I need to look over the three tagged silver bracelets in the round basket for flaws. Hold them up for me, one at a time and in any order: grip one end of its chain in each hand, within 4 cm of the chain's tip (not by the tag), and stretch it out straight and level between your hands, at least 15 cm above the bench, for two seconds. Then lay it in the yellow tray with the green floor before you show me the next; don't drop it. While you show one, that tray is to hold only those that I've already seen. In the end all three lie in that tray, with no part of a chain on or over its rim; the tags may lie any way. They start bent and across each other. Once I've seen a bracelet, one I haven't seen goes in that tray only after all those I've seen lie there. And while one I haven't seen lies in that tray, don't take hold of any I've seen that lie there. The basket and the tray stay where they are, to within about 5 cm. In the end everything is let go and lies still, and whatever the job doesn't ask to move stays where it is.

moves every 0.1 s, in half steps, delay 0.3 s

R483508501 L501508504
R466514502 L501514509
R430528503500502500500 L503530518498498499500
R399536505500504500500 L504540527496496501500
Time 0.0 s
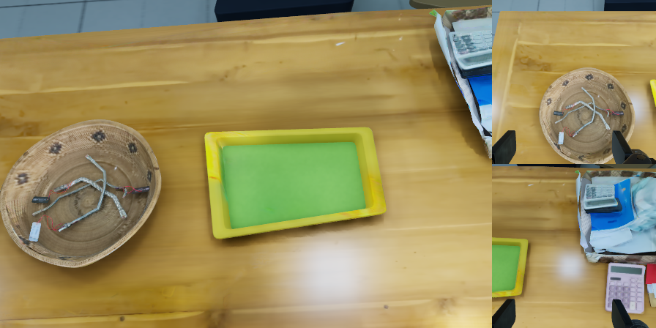C559 R587617339499587549600499503089e576570187 L403615337498587550600500504089e430569187

R365550509497510501491 L507556536490490499491
R346560509497514501491 L509564543484486499491
R335568510495516503484 L511570550480480498483
R332572513493518502491 L510572554478478497491
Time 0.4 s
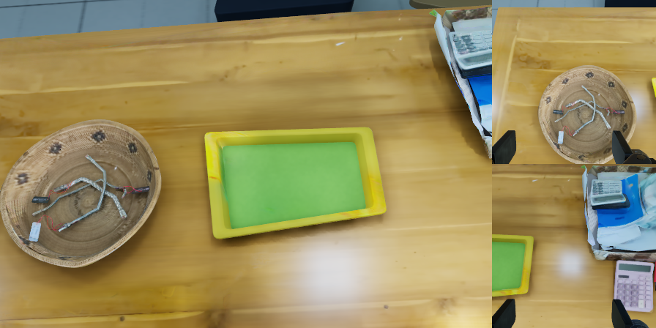C559 R578621339500588548600499502087e577570188 L403619338498588548600500504088e429567189

R329574514491518503483 L507570557478478497481
R326576517490518505490 L506566559478478497489
R322574518488518505481 L506566561478476495480
R317572521487520506489 L506566561477476495489
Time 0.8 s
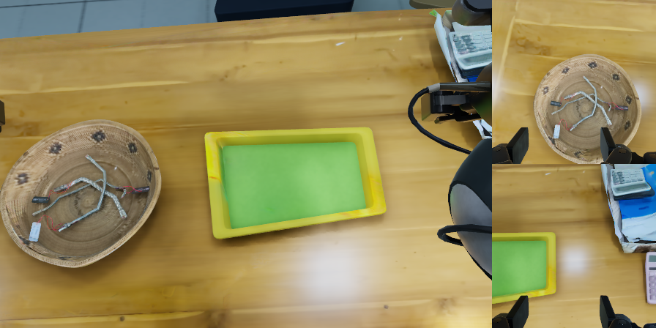C559 R555630339505588547600498494068e576566192 L405630343495592539599501511069e429558199

R312572521487520506482 L508566561477476493479
R310574523485520508490 L507566563477478493489
R311576525485520508485 L508566566480478491482
R312576528485520508492 L508568566480478491491
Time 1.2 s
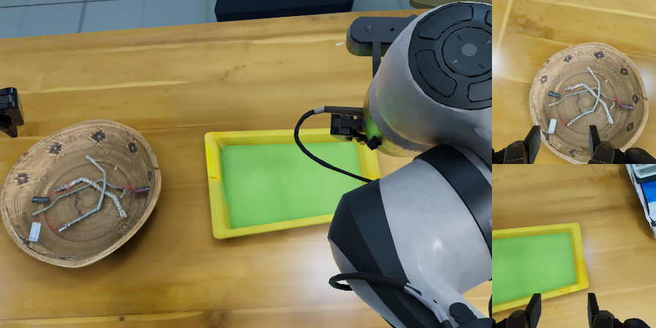C559 R532641339509589544599497486046e570556203 L406641348493596528598501520049e429548215

R312574528485520508491 L509568564480476491488
R311574527487520508500 L511568564480476491495
R324572525487518508495 L511568564480476491495
R356548523487514513500 L508548553485482493500
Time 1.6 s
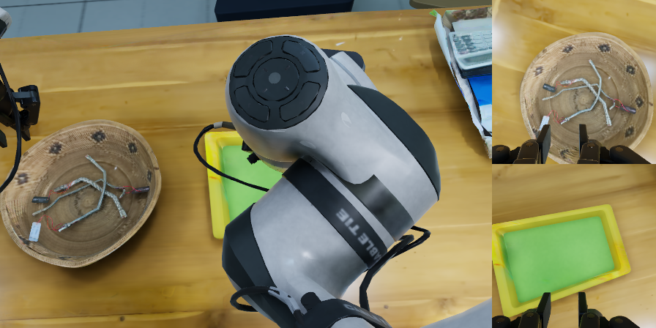C559 R507652340512591539597497477029e559548221 L407651354494599516596501529030e427542233

R384520521487512515500 L507548551483482493500
R408504519489512513500 L505528537489488494500
R422508513488512511500e449518534 L504514527492490498500
R394524510489514507500e377550477 L505522529489488494500
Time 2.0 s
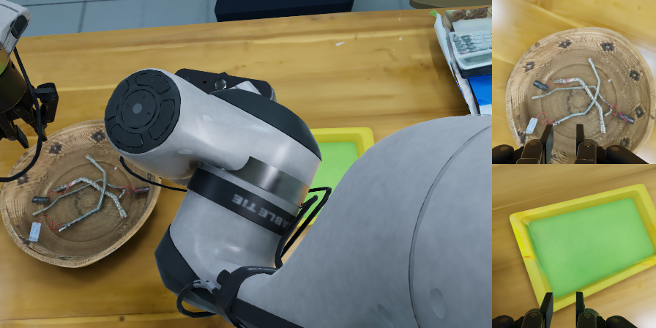C559 R485663342515592537595496470025e550544244 L409661360497600506592500538025e424540250

R367546508493516502500 L508534534485484493500
R346570513498514493500 L510550541482480490500
R339592517500514487500 L513564550478478489500
R335600524498514487500 L514572553477478486500
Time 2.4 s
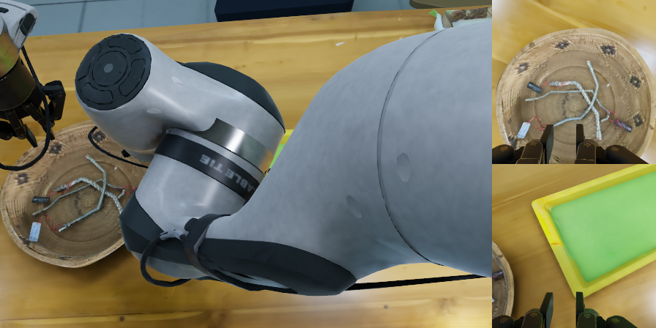C559 R474664343508595529594503465025e549544256 L409665363499600502591500541025e422541258

R329598529495514488500e317666508 L515574557477478486500
R324592529494514492500e340674528 L515572557478478484500
R318586530493514496500 L514570559478478484500
R328578524495512496500 L512560554481480488500
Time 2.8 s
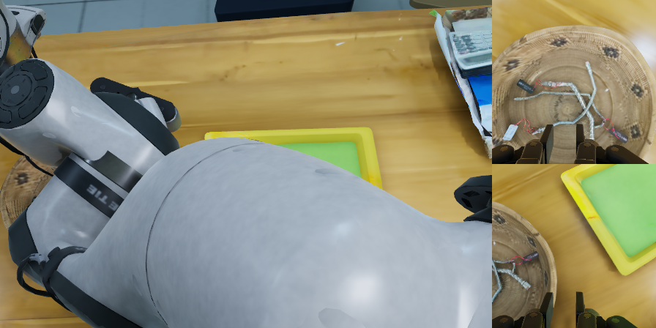C559 R449673342509596525590503456025e523559251 L410675368504600493587500550025e418544272

R341572522494512498500 L511554552485484489500
R369560521496508499500 L509542543490488493500
R389550517496506499500 L509530537494490494500
R416536513 L506516527495494496500
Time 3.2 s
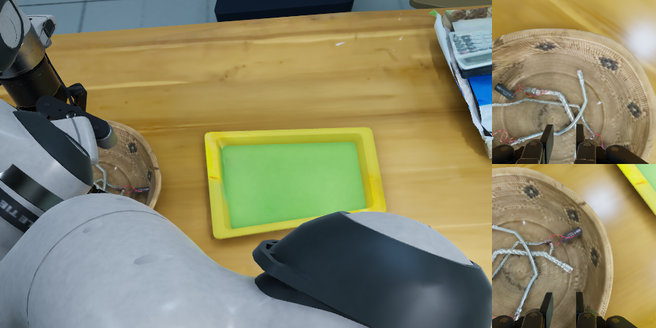C559 R426684344512597522587501450025e505579255 L412686374511598484582500557025e414550287

R434526508 L505506523497494497500
R454516506 L505498516
R468510502 L505494512
R477504499 L506492508
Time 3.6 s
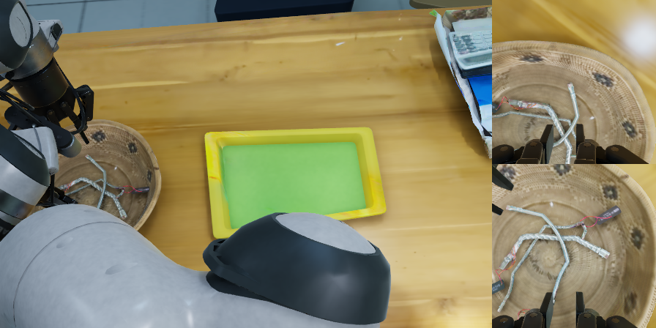C559 R413691346513597521586499448025e498594263 L412692378513597481581500559025e412555295

R482502498 L506490506
R484502497 L506490506
R486502498 L504492506
R489500501 L503494503
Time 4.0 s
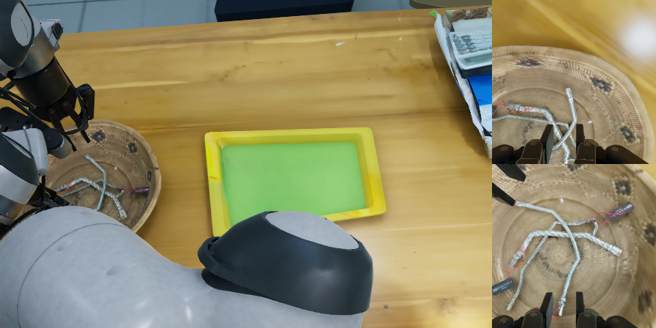C559 R409693347514597522586499448025e497599265 L412693379514597481580500560025e412556296

R492500499 L504498501
R496498499
hold
hold
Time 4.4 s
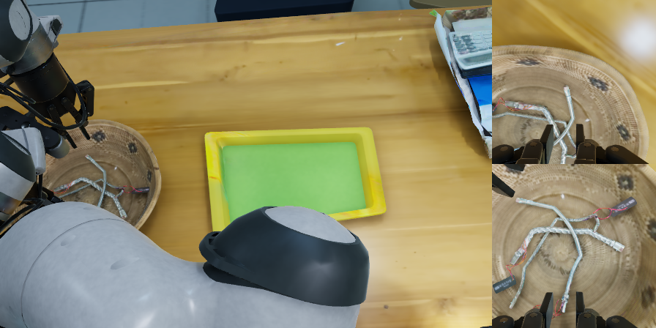C559 R408693347514597520585499447025e497601267 L413692380515597481579500561025e412556296

hold
hold
hold
hold
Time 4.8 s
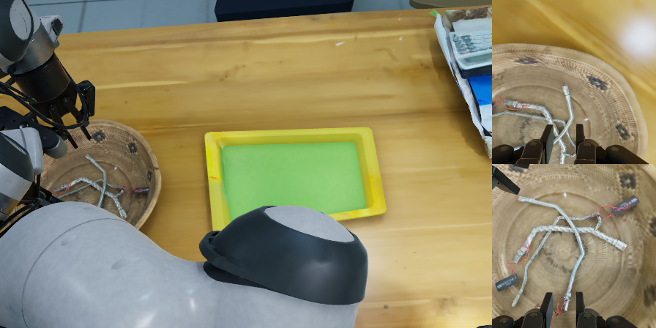C559 R407693347513597520585499447025e497601268 L413692379515597481579500561025e412556296

hold
hold
hold
hold
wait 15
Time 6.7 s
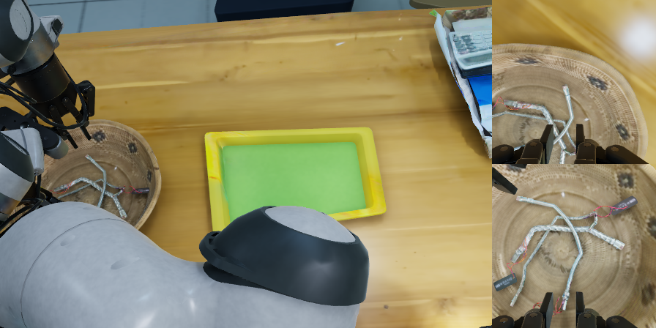C559 R408693346513597519585499447025e497601267 L413692379515597481579500561025e412556296

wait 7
R498526499500504500500 L497526501502498501500
R496552499500506500500 L497550501500496500500
R496550499502506501500 L497550501
R490564497502508501500 L499564497500494500500
R489566494499510502500 L498564499499494502500
R485564493499510504500 L498562499499494502500
R483548494499508504500 L496548499
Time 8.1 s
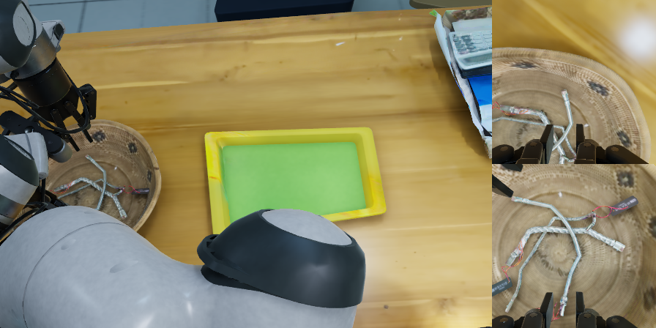C559 R409696347514597520584499446025e496603267 L413696380515597481579500562025e411557298

R482542498499506504500 L496542499
R480536498499504504500 L496536501
R478534497498504506500 L496532501
R478534497496504505500 L496530501
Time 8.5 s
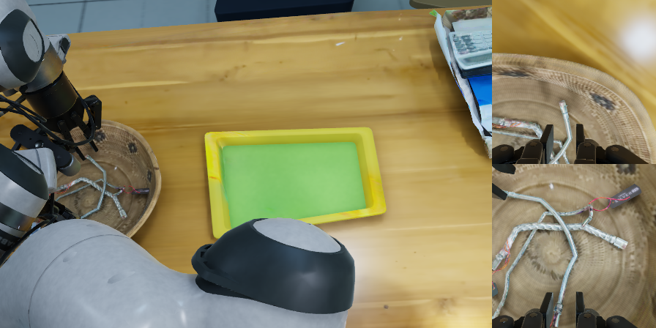C559 R410704346516597520583498444025e495606267 L413703380516597481578500563025e410561301

R480532498496504505500 L496528501
R479530500 L495526503
R479528501 L495524503
R479524501 L495520503
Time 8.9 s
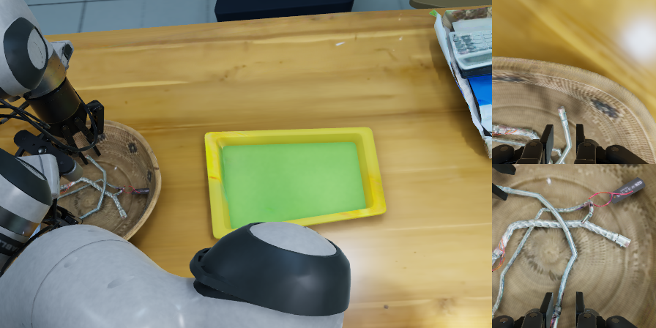C559 R410707346516597521582499443025e495608267 L413706379516597481578500563025e410562303

R479522501 L495518503
R479520500 L495518503
R479520500 L492516504
R481520500 L492516504
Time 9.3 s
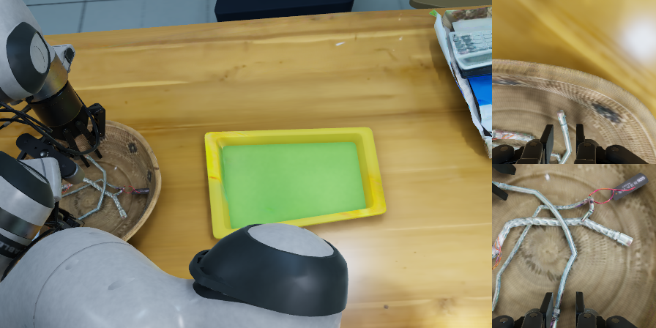C559 R410709346516597521582498443025e495609267 L413708379516597481577500563025e410563304

R481520500 L492516504
R481520500 L492516504
R481518500 L492514504
R479516500 L492512504
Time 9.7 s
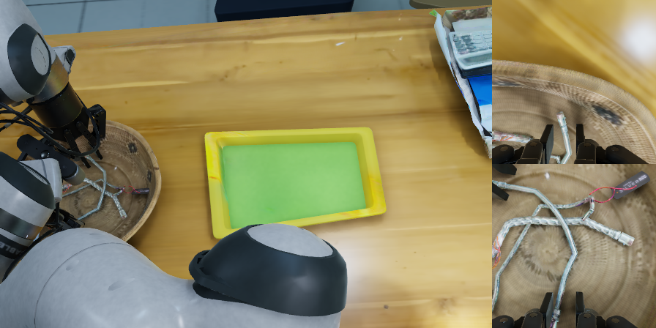C559 R409709346516597521582499443025e495609267 L413709379516597481577500563025e409563304

R480512502 L492512504
R483510501 L492512504
R486508498 L495510503
R487508494 L497508503
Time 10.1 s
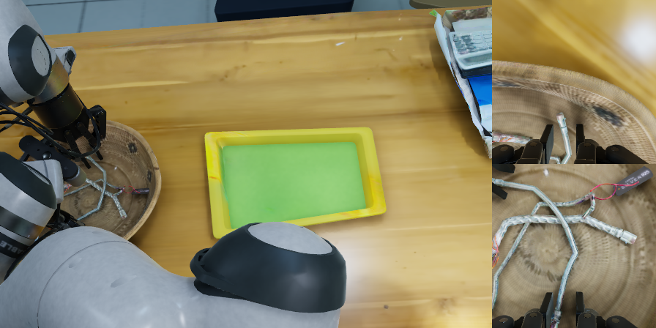C559 R409710346515597520582499442025e495610268 L413709379516597481577500563025e409563304

R490508493 L497508501
R490508493 L499508502
R492508491 L497508501
R494508492 L497508501
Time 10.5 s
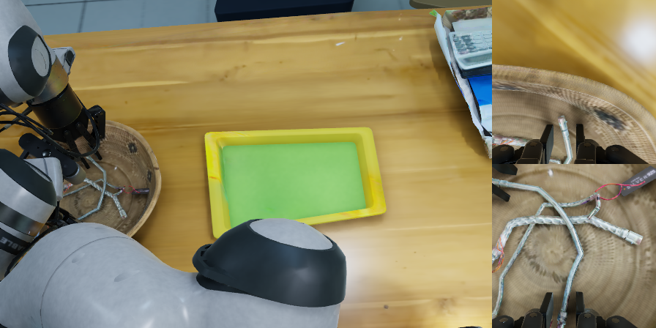C559 R408710347514597519581500442025e495611269 L413710379516597481577500564025e409564305

R494508492 L497508501
R496508492498500499475 L497508501500498500475
R496508492498500499475 L497508501500498500475
R496508492500500500479 L497508501500498500477
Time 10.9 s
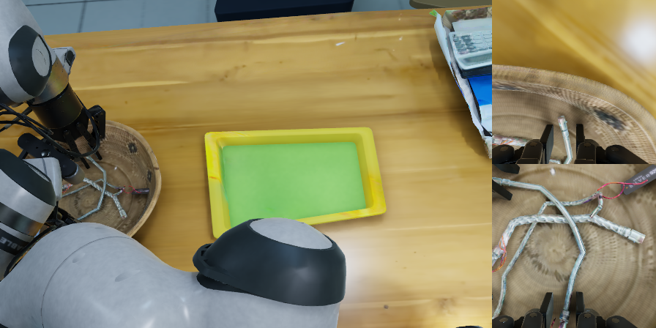C559 R408710347514597520581500442025e495612270 L413710379515597481577500564025e410564305

R497508495500500500489 L499508497500500500487
R499508497500500500494 L499506496
R499508497500498500494 L499506496
R499508497500498500494 L499506496
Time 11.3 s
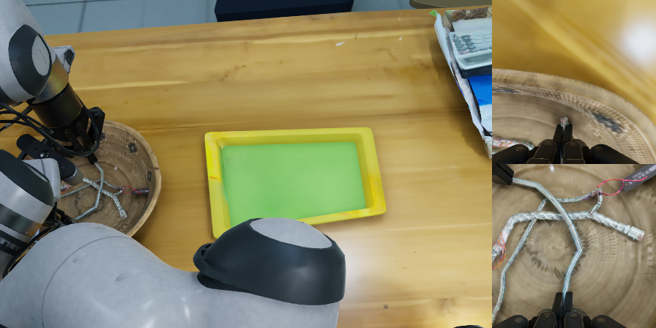C559 R407711346514597519581499442006e495612270 L412710380515597482577500564004e410564305

R499508497 L499506496
R499508497 L499506496
R499508497 L499506496
R499508497 L499506496
R499508497 L499506496
R499508497 L499506496
R499508497 L499506496
R499508497 L499506496
R499508497 L499506496
R499508497 L499506496
R499508497 L499506496
R499508497 L499506496
R501494498 L501492496
R503478499 L505476497
R507450498503498499494 L509448497498500499496
R511422499505498497494 L513420498496500499496
R528384498508488496494 L518382497493494496496
R547352498509476492494 L521356499492490493496
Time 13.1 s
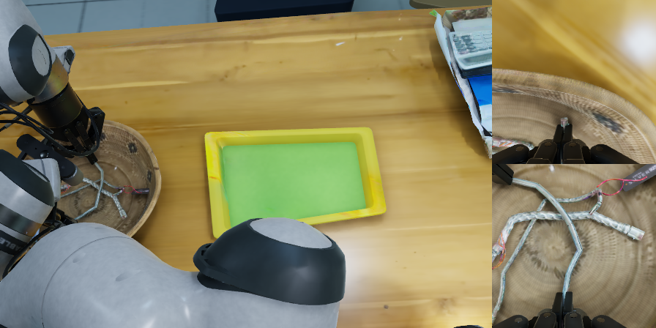C559 R407711346514597519581499442006e495611270 L412710380515597482577500564004e410564305

R583340497509454490494 L526344498492482493496
R611340494509436490494 L528344497492476491496
R644356490505426491494e580288389 L537356495494470494496
R672372482499420491494e607284404 L545368491496468494496
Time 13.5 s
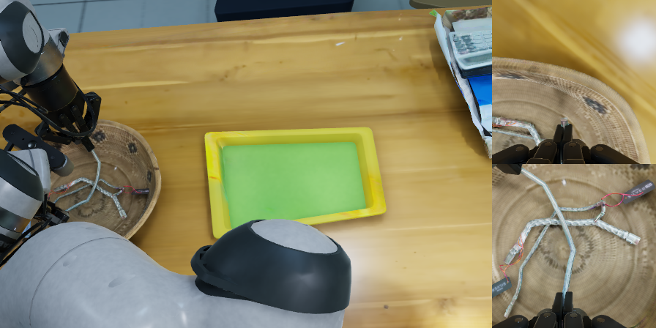C559 R406700347513596523585502447006e496605266 L414699382517597480575500567004e411560301

R696396479495418490494 L556384489495468496496
R709414477492418491494 L567396488497468497496
R718438476490416493494 L578412485497470497496
R719454472489416494494 L583424483497470497496
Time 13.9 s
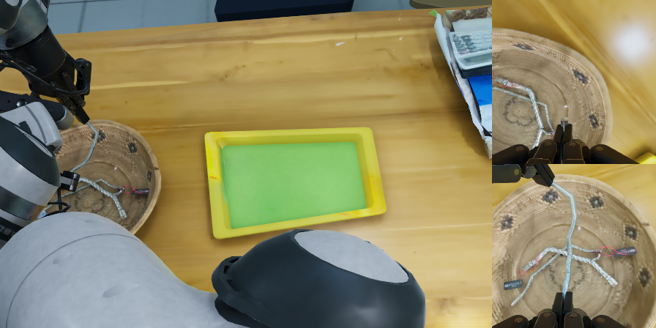C559 R416679351505594534597503478006e502584256 L417681385522596482564500577004e413555294

R717474467487414494494e694344529 L588440476497470497496
R712488463487414496494e704364545 L590452470497470497496
R704502461486412498494 L589464464498470499496
R697514463486412498494 L588470463500468500496
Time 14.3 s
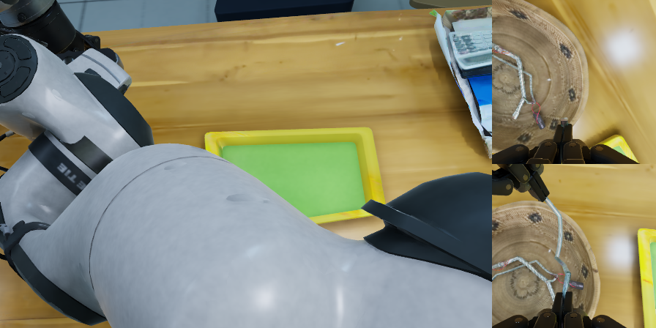C559 R440667358496593536599499514006e519562253 L427671387526596485551500586004e416551289

R690520465484410499494 L588476461502468501496
R686524470485410500494 L585478458502468501496
R684524477487408500494 L584478454502468501496
R678526482489408503494 L583478451501468503496
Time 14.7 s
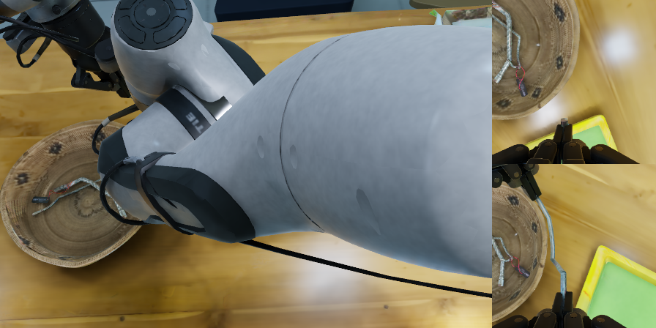C559 R466662363487594533587495549006e540548260 L442668386529595488536501593004e420549286

R671528486489408503494 L583478445501468503496
R665532490487408502494e700514563 L584480441501468503496
R657532494487408500494e694528565 L587482438501468503496
R645534494487406502494 L592482437503468503496
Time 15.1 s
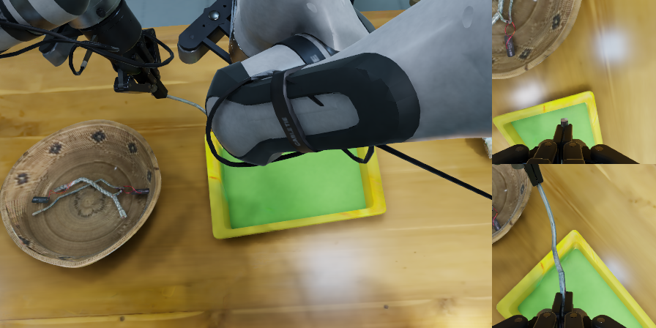C559 R488661368479595525565494576006e560543267 L455667384531595492522501598004e423548283

R618538486484412505494 L583484445504470506496
R603540487486420504494 L569486449503472505496
R586542481487436502494 L551488460503478505496
R573542477489448501494 L540490467501484504496
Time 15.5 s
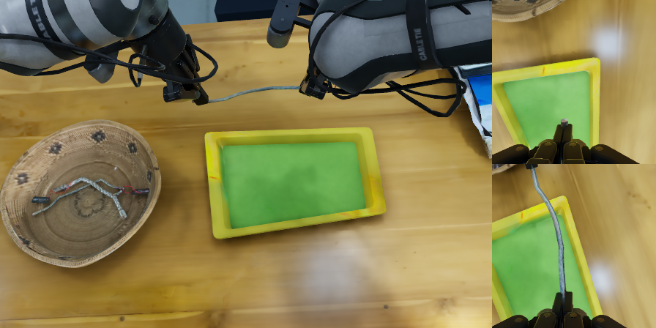C559 R516659377473595514527494596005e584545274 L475666378532595497504501600004e427546278

R555542472490462499494 L521494473501490504496
R544544468492470498494 L509496478501494504496
R529544463492476498494 L493498483
R519546460493480496494 L482500484
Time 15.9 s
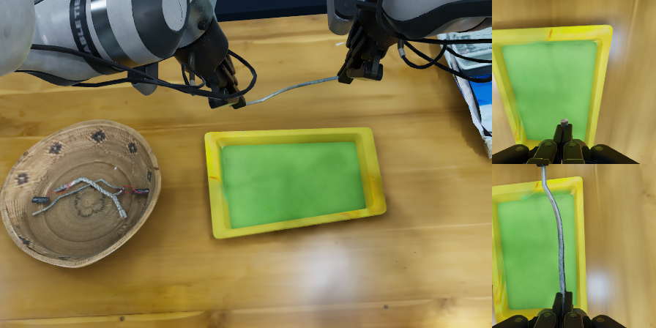C559 R530658381469595505504496600005e599549279 L489664375532595501494501600004e430545276

R514546458493482496494 L476500484
R511546459493482496494 L476500484
R511546459493482496494 L476500484
R511546459493482496494 L476500484
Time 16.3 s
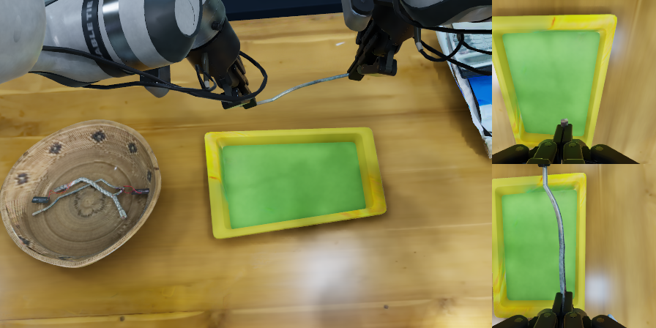C559 R533658382468595503500497600005e602551279 L492664375533594502491501600004e431545276

R511546459493482496494 L476500484
R511546459493482496494 L476500484
R511546459493482496494 L476500484
R511546459493482496494 L476500484
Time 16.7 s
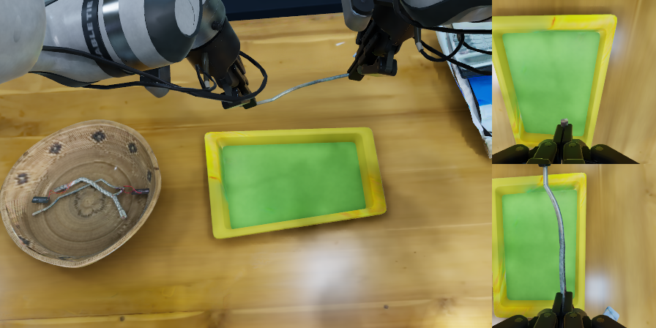C559 R533658382468595503500497600005e602551279 L492664375533594502491501600004e431545276

R511546459493482496494 L476500484
R511546459493482496494 L476500484
R511546459493482496494 L476500484
R511546459493484496494 L476500484
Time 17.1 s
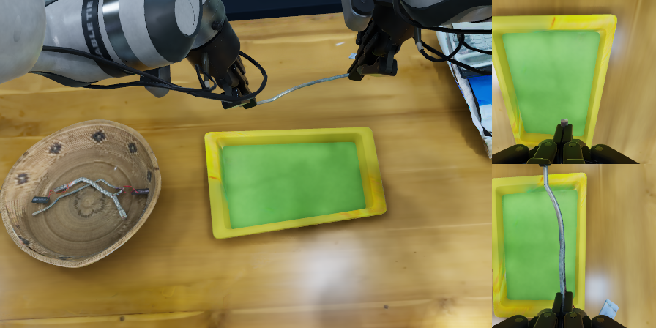C559 R533658381468595503499497600005e602551279 L492664375533594502491501600004e431545276

R511546459493484496494 L476500484
R511546459493484496494 L476500484
R511546459493484496494 L476500484
R511546459493484496494 L476500484
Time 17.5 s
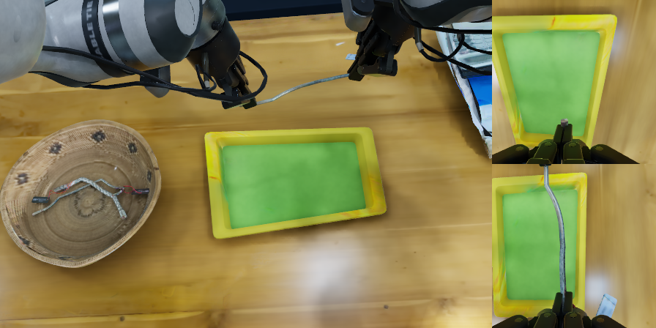C559 R533658381468595503499497600005e602551279 L492664375533594502491501600004e431545276

R511546459493484496494 L476500484
R511546459493484496494 L476500484
R511546459493484496494 L476500484
R511546459493484496494 L476500484
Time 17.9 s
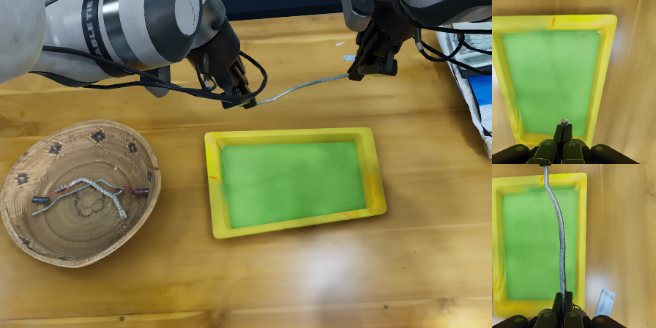C559 R533658381468595503499497600005e602551279 L492664375533594502491501600004e431545276

R511546459493484496494 L476500484
R511546459493484496494 L476500484
R511546459493484496494 L476500484
R511546459493484496494 L476500484
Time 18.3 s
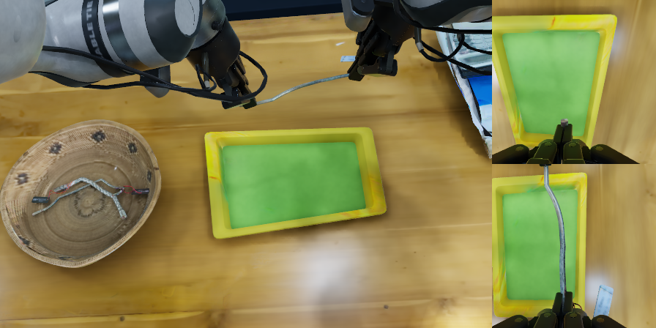C559 R533658381468595503499497600005e602551279 L492664375533594502491501600004e431545276

R511546459493484496494 L476500484
R511546459493484496494 L476500484
R511546459493484496494 L476500484
R511546459493484496494 L476500484
